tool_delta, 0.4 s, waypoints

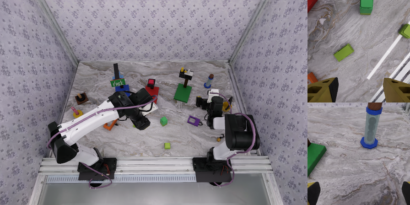R 328 886 549, 9 45 89, 100 -4 -8, 93. L -63 760 344, 21 96 17, 56 2 -83, 51. Camera 957, -1 86 50, 100 1 0

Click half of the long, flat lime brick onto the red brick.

R500500500500500500500 L476497524489494527501
